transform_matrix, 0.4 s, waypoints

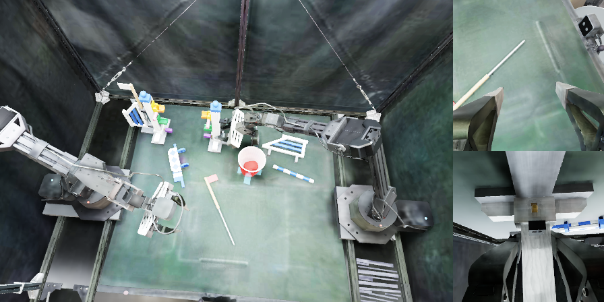R 267 77 52, 6 70 -71, -100 8 -1, 30. L -99 143 187, -17 -68 -71, -97 25 -1, 60. Camera -229 14 984, 42 2 -91, 8 -100 1
right matrix: -0.049 -0.997 0.060 0.267 -0.706 0.077 0.704 0.077 -0.707 -0.008 -0.707 0.052; gripper: 0.030
left matrix: -0.180 -0.969 -0.168 -0.099 -0.688 0.246 -0.683 0.143 0.704 -0.007 -0.711 0.187; gripper: 0.060

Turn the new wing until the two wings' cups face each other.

right matrix: -0.051 -0.997 0.057 0.268 -0.706 0.076 0.704 0.076 -0.707 -0.004 -0.707 0.052; gripper: 0.048
left matrix: -0.181 -0.969 -0.169 -0.099 -0.687 0.248 -0.684 0.143 0.704 -0.007 -0.710 0.187; gripper: 0.061
